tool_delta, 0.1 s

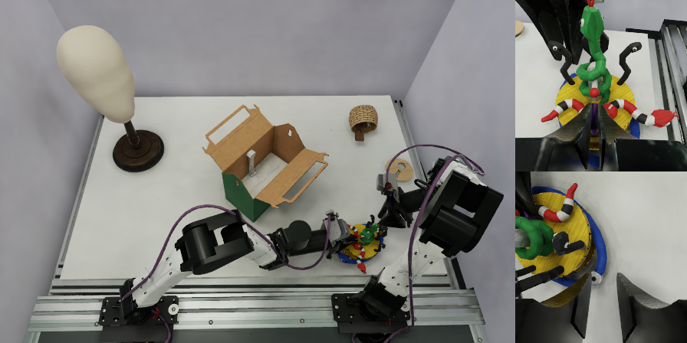R 369 899 396, -72 69 4, 23 19 95, 28. L 276 888 331, 98 1 18, 18 -1 -98, 7. Camera 952, 1 85 53, 100 -1 0

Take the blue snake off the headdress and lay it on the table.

R504496517504499495499 L500500500500500500493
